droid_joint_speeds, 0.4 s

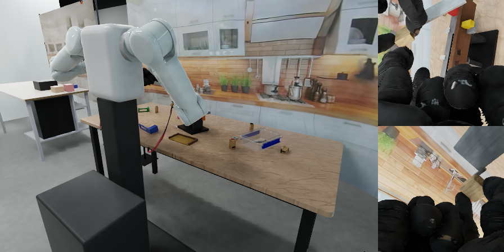R joints -66 -74 33 -128 -105 9 59, 406 82 337, 42 28 -86, -82 -30 -50, 23, tips -9 -130 193, -8 -164 190, 6 -121 123, 17 -127 123, 27 -118 106. L joints 104 -25 -89 -144 -99 36 46, 382 128 329, 57 -82 2, 41 26 -87, 21, tips -2 120 195, -10 155 199, 3 115 136, 20 117 137, 34 114 113. Camera -528 -766 485, 75 57 -34, 60 -80 0

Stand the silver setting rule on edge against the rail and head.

[0.00, 0.00, 0.00, 0.00, 0.00, 0.00, 0.00, 1.00, 0.000, 0.000, 0.000, 0.000, 0.000, 0.000, 0.000, 0.000, 0.000, 0.000, 0.000, 0.000, 0.000, 0.000, 0.000, -0.66, -0.25, 0.62, 0.10, 0.00, 0.13, 0.34, 0.75, 0.000, 0.000, 0.000, 0.000, 0.000, 0.000, 0.000, 0.000, 0.000, 0.000, 0.000, 0.000, 0.000, 0.000, 0.000]
